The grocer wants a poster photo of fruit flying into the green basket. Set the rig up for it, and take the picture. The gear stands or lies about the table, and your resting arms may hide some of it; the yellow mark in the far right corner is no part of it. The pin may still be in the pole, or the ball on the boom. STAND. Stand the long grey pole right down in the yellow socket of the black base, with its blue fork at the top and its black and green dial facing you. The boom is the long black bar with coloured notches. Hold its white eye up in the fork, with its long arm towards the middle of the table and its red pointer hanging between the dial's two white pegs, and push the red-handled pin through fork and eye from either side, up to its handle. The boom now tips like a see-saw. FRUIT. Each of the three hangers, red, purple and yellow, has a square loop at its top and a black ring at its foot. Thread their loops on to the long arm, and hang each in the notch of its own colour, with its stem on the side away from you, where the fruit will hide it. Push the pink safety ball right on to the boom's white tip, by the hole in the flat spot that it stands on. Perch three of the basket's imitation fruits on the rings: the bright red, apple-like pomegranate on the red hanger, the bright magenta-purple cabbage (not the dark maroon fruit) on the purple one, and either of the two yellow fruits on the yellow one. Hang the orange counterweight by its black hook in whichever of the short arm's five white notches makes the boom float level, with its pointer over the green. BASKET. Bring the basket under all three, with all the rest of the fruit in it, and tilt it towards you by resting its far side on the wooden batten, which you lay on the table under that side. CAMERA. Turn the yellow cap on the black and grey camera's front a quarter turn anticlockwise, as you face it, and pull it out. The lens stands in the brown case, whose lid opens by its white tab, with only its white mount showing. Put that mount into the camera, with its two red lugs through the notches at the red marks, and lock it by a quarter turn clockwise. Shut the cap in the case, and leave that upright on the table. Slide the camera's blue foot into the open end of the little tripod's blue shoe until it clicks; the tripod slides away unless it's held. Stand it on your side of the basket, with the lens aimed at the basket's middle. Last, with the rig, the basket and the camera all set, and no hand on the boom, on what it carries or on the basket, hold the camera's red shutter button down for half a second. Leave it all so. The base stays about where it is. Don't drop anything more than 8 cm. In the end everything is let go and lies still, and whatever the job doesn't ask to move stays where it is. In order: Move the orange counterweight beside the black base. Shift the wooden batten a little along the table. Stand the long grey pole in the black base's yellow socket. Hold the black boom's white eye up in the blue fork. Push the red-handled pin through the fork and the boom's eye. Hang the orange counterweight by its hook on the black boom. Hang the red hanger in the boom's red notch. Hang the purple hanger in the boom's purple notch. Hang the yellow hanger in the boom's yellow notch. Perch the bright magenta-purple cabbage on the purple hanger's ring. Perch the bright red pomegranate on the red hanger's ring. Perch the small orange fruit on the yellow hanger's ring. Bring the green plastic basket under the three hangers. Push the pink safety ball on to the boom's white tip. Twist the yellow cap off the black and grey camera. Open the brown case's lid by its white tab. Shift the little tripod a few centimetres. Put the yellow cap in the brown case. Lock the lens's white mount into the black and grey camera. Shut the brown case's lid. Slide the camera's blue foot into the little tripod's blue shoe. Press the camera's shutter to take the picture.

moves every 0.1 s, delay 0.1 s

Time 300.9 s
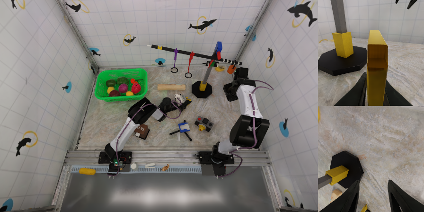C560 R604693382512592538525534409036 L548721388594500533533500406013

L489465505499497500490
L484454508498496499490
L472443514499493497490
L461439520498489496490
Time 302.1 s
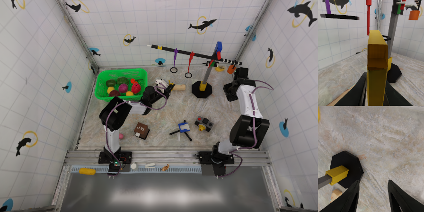C560 R604693382512592538525534409036 L515687400577500564564496423013

L440450529500470499490
L439450528500469500490
L438448527500470501490
L438442527501470501490
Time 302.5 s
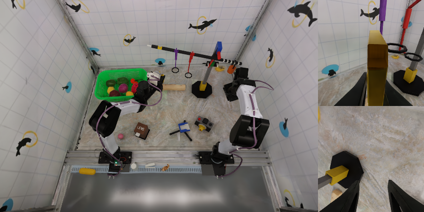C560 R604693382512592538525534409036 L500675407557501582582496443013

L439434528503472502490
L455446519504479502490
L455447518504480503490
L457449521503481506490
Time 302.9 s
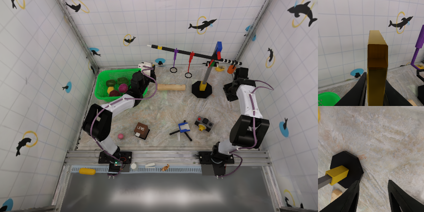C560 R604693382512592538525534409036 L485662414535501594594498465013

L453440528503479508490
L456434530505480510490
L463442530503481511490
L479466525500485512490
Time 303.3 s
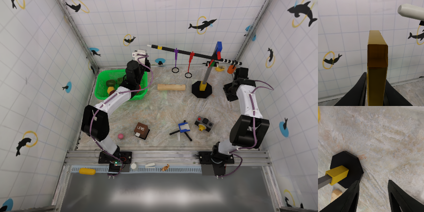C560 R604693382512592538525534409036 L475644422521497598598504480013

L490488522496488512490
L499506515495491510490
L504507510496494507490
L506503505498495504490
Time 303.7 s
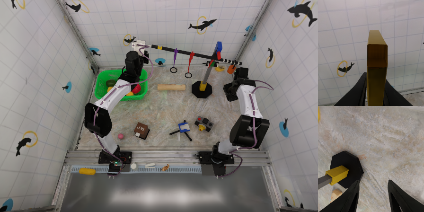C560 R604693382512592538525534409036 L472639428511499599599512489013

L509495502500497502490
L510491501
L509490501502498501490
L508492502502498501490
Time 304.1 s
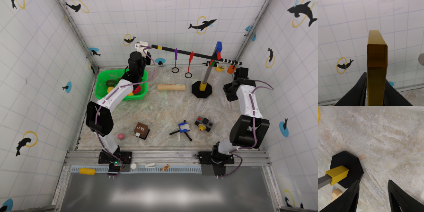C560 R604693382512592538525534409036 L475641428510501599598514490013

L507492502502498501490
L506491502502498500490
L505490502502497500490
L503488502503497500490
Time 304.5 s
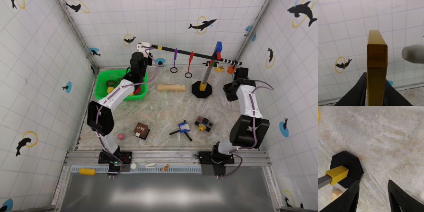C560 R604693382512592538525534409036 L477643428510502599598515490013

L503488502503498500490
L502488502502498500490
L501488502502498500490
L501488502502498500490
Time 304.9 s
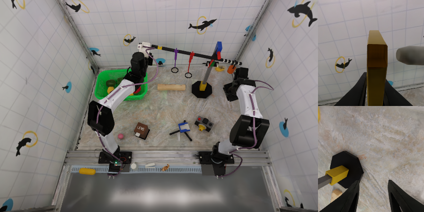C560 R604693382512592538525534409036 L477642428510502600598515490013

L502490502
L502492501
L501497501
hold
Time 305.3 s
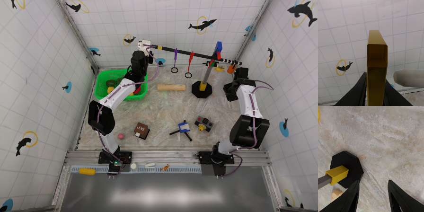C560 R604693382512592538525534409036 L478639428508499600599515492013

L499502501
hold
hold
hold
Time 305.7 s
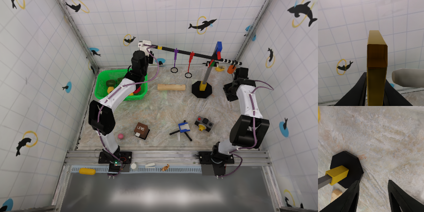C560 R604693382512592538525534409036 L478640428508500600599515492013

hold
hold
hold
hold
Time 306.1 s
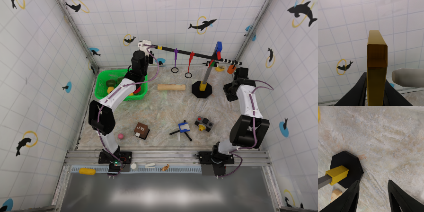C560 R604693382512592538525534409036 L478640428508500600599515492013

hold
hold
hold
hold
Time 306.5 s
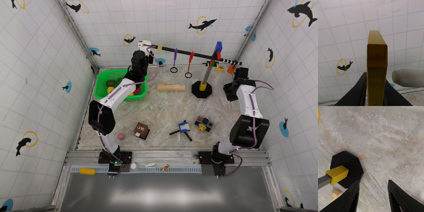C560 R604693382512592538525534409036 L478640428508500600599515492013

hold
hold
hold
hold
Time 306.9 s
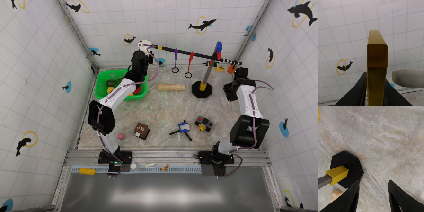C560 R604693382512592538525534409036 L478640428508500600599515492013

hold
hold
hold
hold
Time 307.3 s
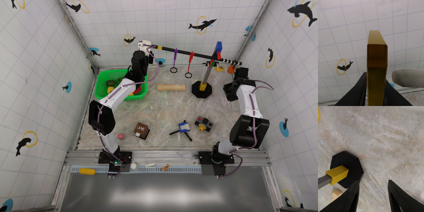C560 R604693382512592538525534409036 L478640428508500600599515492013

hold
hold
hold
hold
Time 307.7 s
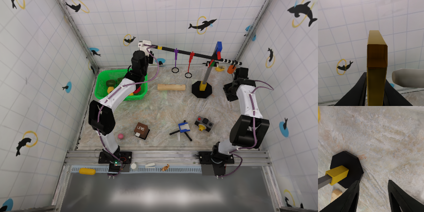C560 R604693382512592538525534409036 L478640428508500600599515492013

hold
hold
hold
hold
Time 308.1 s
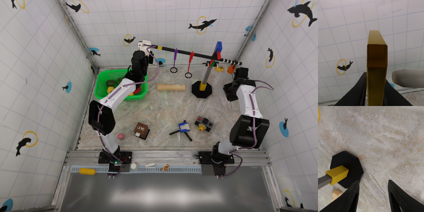C560 R604693382512592538525534409036 L478640428508500600599515492013

hold
hold
hold
hold
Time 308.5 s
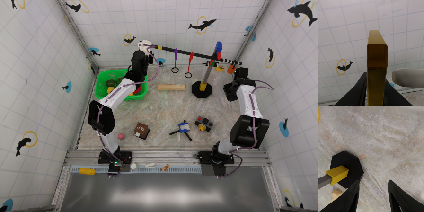C560 R604693382512592538525534409036 L478640428508500600599515492013

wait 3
L502502500
L504504500
L505505500
L506507501
L507508501
L509509501
L510510501
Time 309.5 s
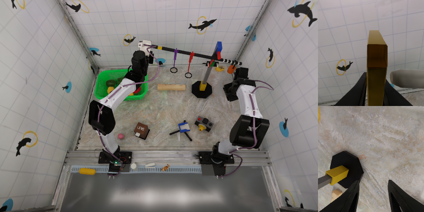C560 R604693382512592538525534409036 L478640428508500600599515492013

L509510501
L509508500
L509506500500500499490
L509504500
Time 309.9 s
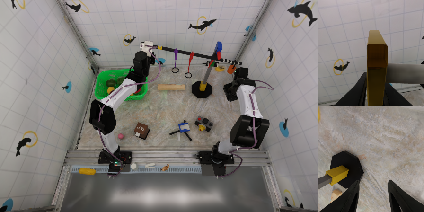C560 R604693382512592538525534409036 L481641428509501600598515491013

L509504500
L508503500
L507502500
L506501500501498499490
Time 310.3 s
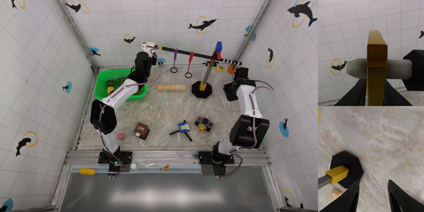C560 R604693382512592538525534409036 L483642428510501599598516490013

L504501500501497499490
L503501500501497499490
L502502501
L501501501
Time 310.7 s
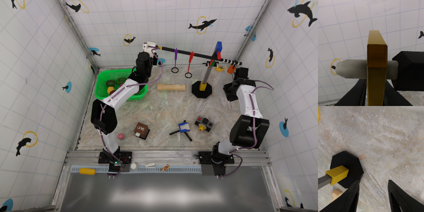C560 R604693382512592538525534409036 L484642428510501600598516490013

L501501501
L502501501
L502501501
hold
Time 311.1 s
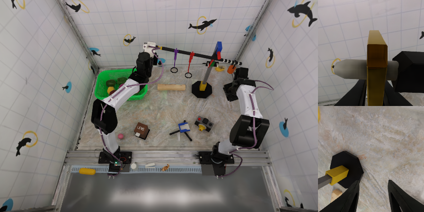C560 R604693382512592538525534409036 L484642428508500600598515492013

hold
hold
hold
hold
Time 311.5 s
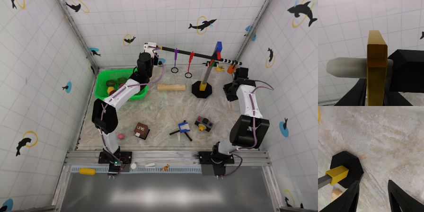C560 R604693382512592538525534409036 L484642428508500600599515492013

hold
hold
hold
hold
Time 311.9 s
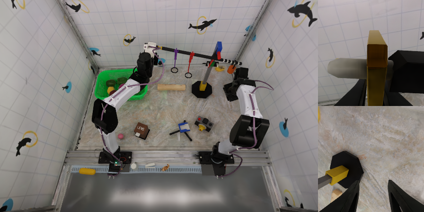C560 R604693382512592538525534409036 L484642428508500600599515492013

hold
hold
hold
hold
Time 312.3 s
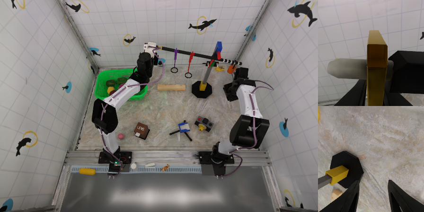C560 R604693382512592538525534409036 L484642428508500600599515492013

hold
hold
hold
hold
